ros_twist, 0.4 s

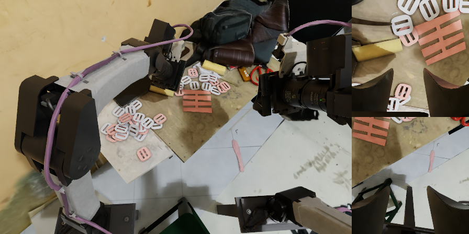R 268 -219 200, 62 10 -78, 18 -98 1, 61. L 408 36 88, 39 -37 -85, -45 -88 18, 50. Camera 25 56 619, 44 -5 -89, -5 -100 3

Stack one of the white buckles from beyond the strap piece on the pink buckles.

right_twist: {linear: {x: 0.000, y: 0.000, z: 0.000}, angular: {x: 0.00, y: 0.00, z: 0.00}}
right_gripper: {position: 0.061}
left_twist: {linear: {x: 0.176, y: -0.109, z: -0.048}, angular: {x: -0.03, y: -0.52, z: -0.74}}
left_gripper: {position: 0.050}
